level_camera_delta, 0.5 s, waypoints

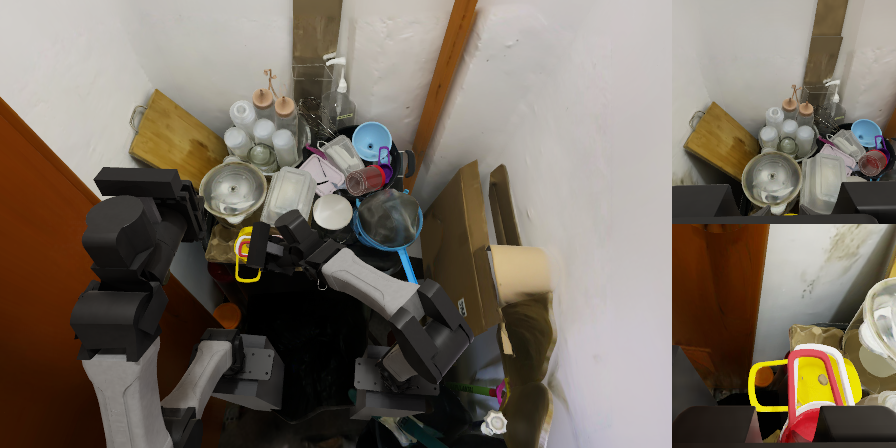R -148 818 365, -77 60 21, 9 -21 97, 8. L -233 513 336, 2 26 97, 100 0 -2, 26. Camera 992, 1 87 50, 100 -2 0

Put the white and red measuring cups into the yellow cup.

R493507501498502500492 L500500500500500500499
